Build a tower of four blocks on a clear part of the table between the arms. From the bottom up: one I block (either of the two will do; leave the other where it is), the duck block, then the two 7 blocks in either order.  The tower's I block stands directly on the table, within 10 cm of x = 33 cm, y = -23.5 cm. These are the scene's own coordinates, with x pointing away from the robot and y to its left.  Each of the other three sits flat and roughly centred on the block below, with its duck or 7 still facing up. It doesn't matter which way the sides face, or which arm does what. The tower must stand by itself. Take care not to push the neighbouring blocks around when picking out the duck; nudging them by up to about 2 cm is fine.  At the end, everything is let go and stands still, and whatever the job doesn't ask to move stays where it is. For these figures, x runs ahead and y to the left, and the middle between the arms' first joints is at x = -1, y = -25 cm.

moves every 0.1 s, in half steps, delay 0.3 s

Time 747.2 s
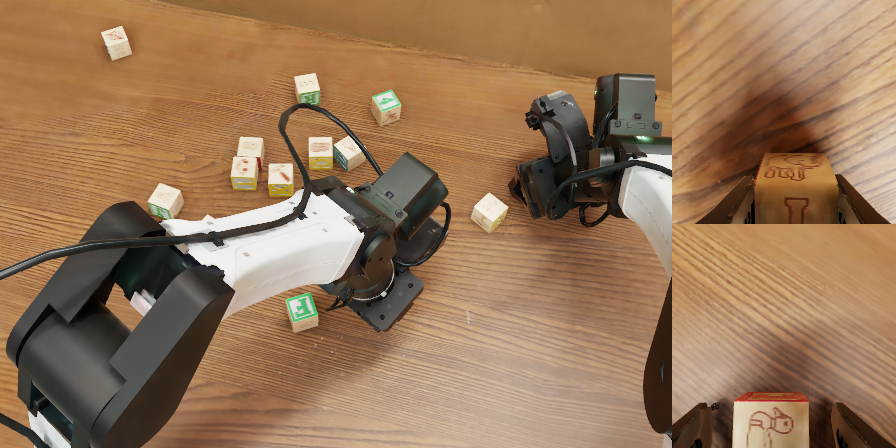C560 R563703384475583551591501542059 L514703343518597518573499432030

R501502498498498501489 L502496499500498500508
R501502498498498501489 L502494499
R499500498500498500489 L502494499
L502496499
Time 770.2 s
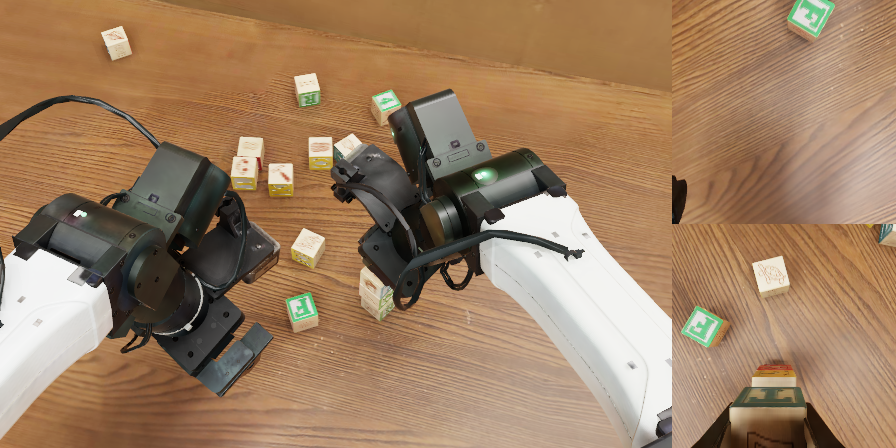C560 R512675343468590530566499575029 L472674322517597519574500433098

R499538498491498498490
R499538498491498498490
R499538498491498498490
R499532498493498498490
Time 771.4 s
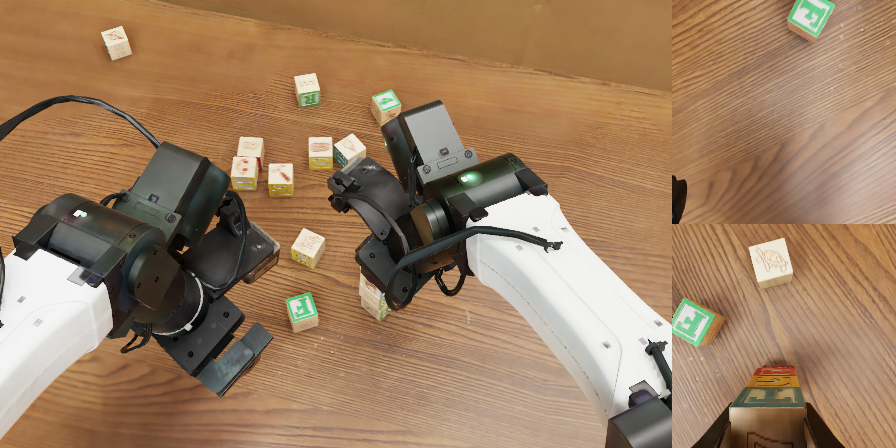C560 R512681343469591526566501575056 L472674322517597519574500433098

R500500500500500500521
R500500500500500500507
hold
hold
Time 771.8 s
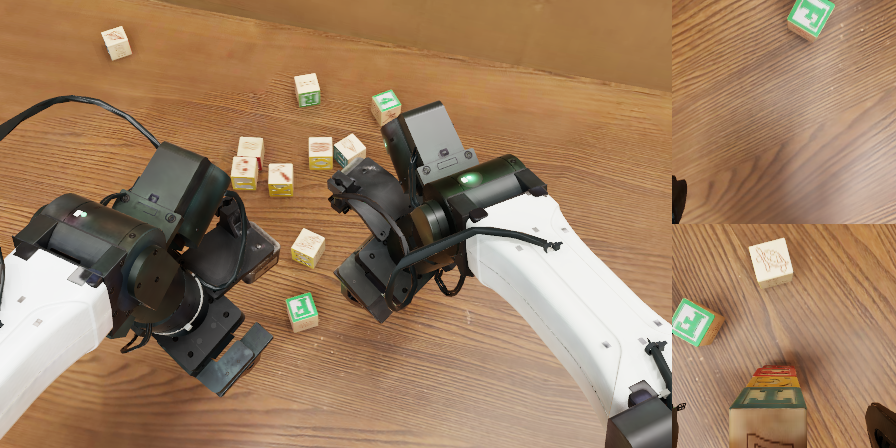C560 R512682343469591526566501575097 L472674322517597519574500433098

hold
R497484505
R494468510
R502444506
R506422507507500504500
R517422495509500504500
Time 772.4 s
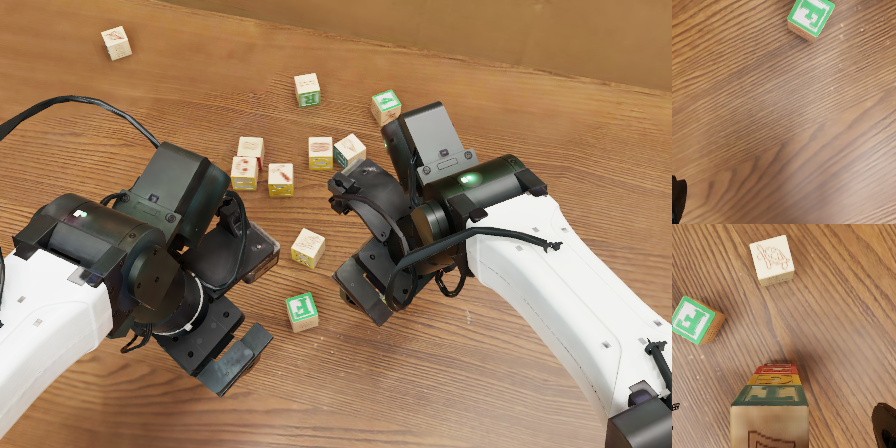C560 R512681342470593523566503575097 L472674322517597519574500433098

R527422491512500505500
R528416489514500507500
R532424488512502505500
R536430480509502504500
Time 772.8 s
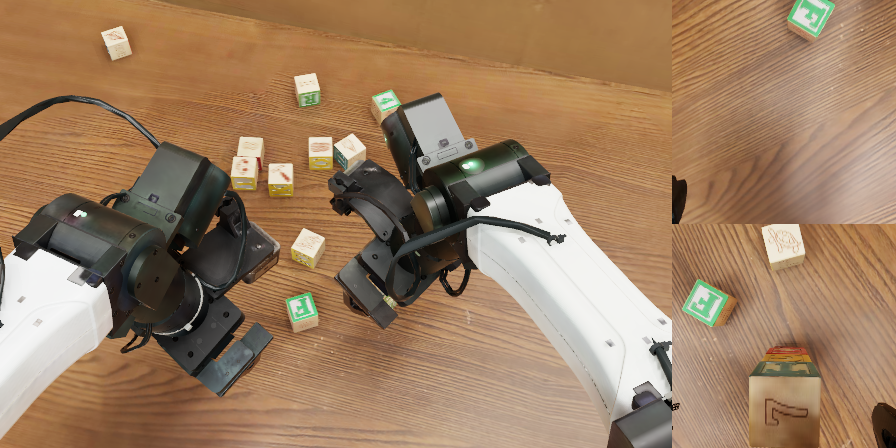C560 R513678339471593520565504576097 L472674322517597519574500433098

R539432473507502502500
R530442482507502502500
R521452492509502502500
R514466496507502502500
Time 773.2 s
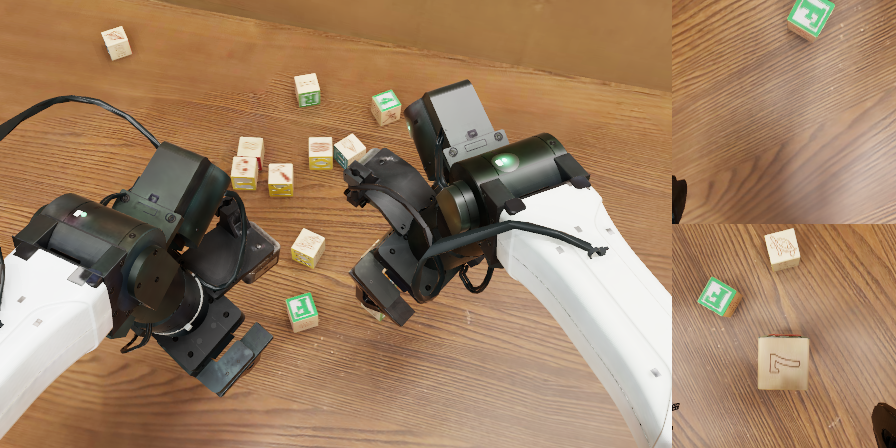C560 R517670337469593522565503576097 L472674322517597519574500433098

R514472496
R514472496
R514472498
R510474499
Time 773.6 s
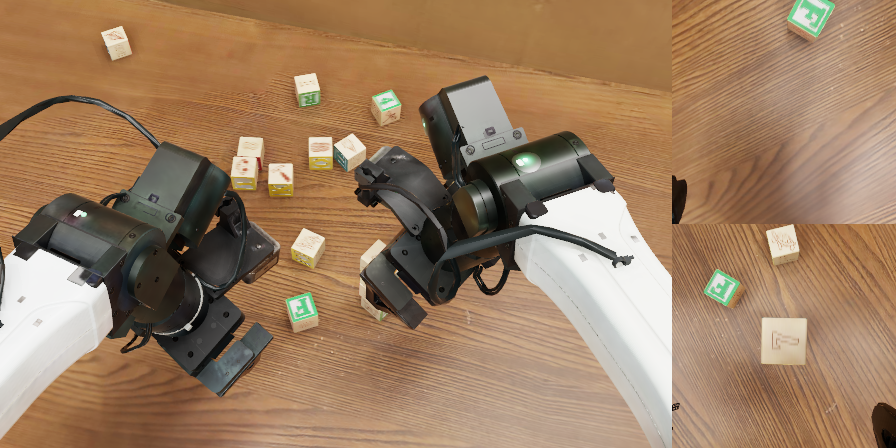C560 R518667336469592524565502576097 L472674322517597519574500433098

R506482498
R502490499
hold
hold
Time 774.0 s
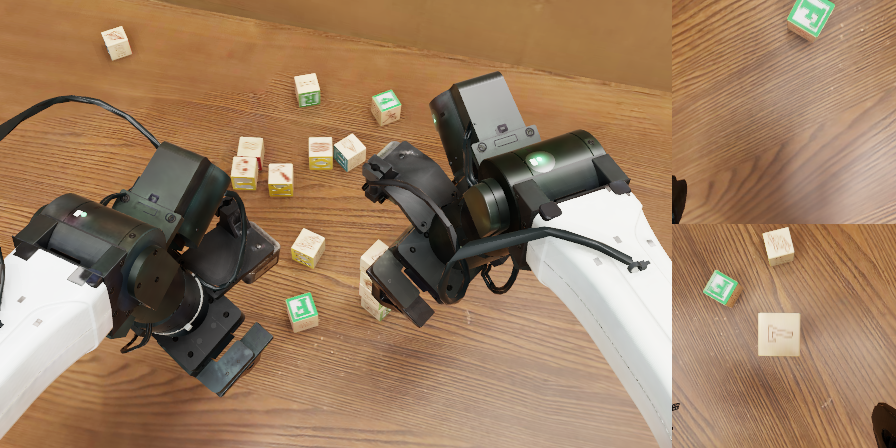C560 R519664336469591526566501576097 L472674322517597519574500433098

hold
hold
hold
hold
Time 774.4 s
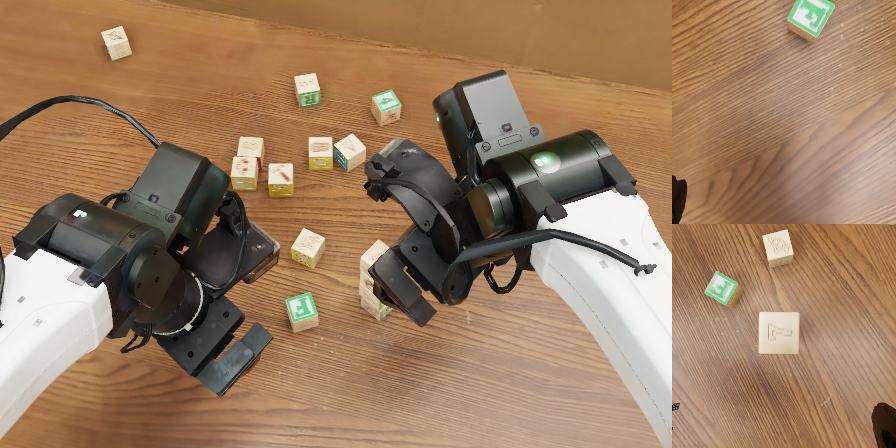C560 R519664335469591526566501575097 L472674322517597519574500433098

hold
hold
hold
hold
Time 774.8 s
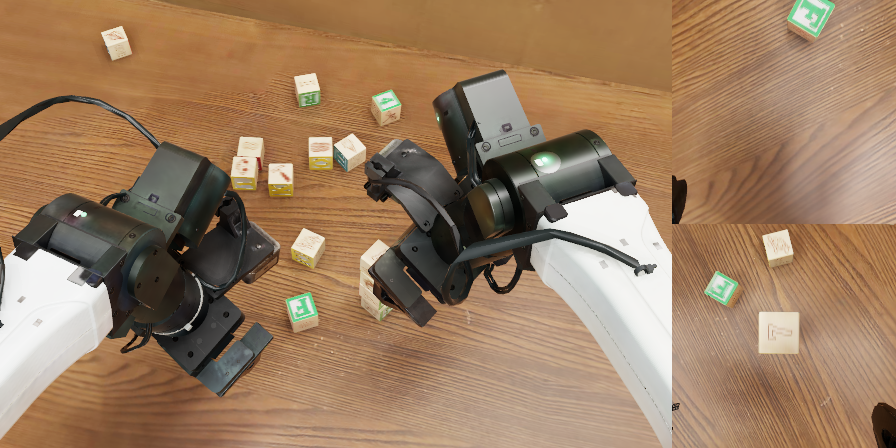C560 R519664335469591526566501575097 L472674322517597519574500433098

hold
hold
hold
hold
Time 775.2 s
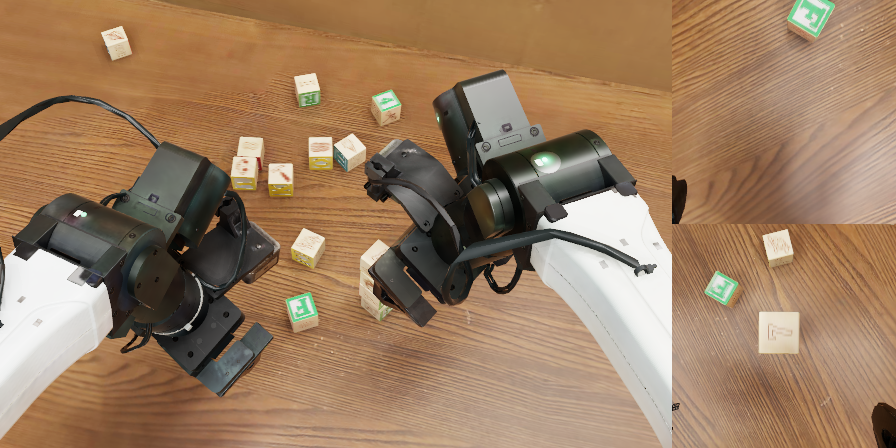C560 R519664335469591526566501575097 L472674322517597519574500433098

done
